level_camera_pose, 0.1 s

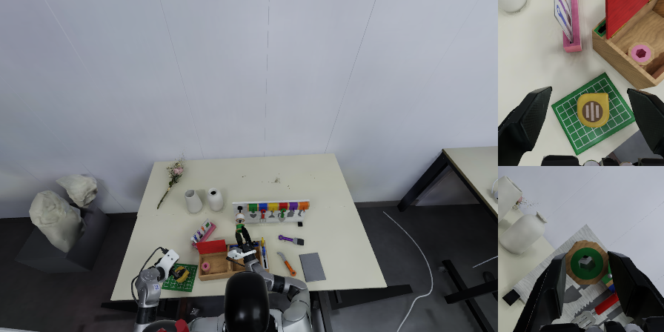R -67 897 407, -34 -25 91, 64 -77 3, 37. L -325 953 290, 31 77 56, 78 13 -61, 75. Camera 1076, -2 76 65, 100 3 0
R483724352466475591564423503037 L419738322531577556578513439075

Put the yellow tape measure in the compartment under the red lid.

R483724352466475590564423503000 L416742320533578553579507440076
